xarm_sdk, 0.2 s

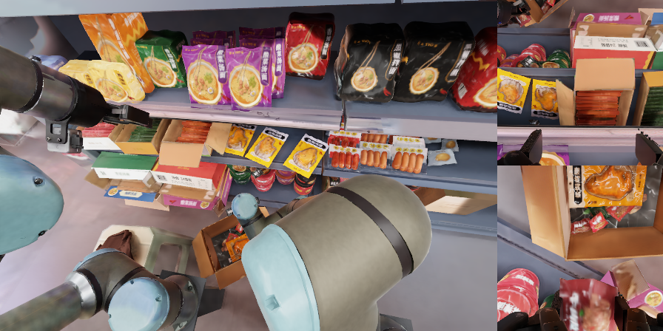R 372 166 474, 31 20 -93, -52 85 1, 48. L 372 374 978, 50 1 -86, 0 100 1, 87. Camera 85 11 1308, 51 17 -85, 17 -98 -9
right.set_servo_cartesian([372.1, 165.8, 473.5, 179.5, 21.5, -148.6])
right.set_gripper_position(470)
left.set_servo_cartesian([371.8, 373.9, 977.7, 179.6, 30.2, 180.0])
left.set_gripper_position(844)

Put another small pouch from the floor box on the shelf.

right.set_servo_cartesian([404.2, 122.5, 527.0, 180.1, 28.7, -150.2])
right.set_gripper_position(471)
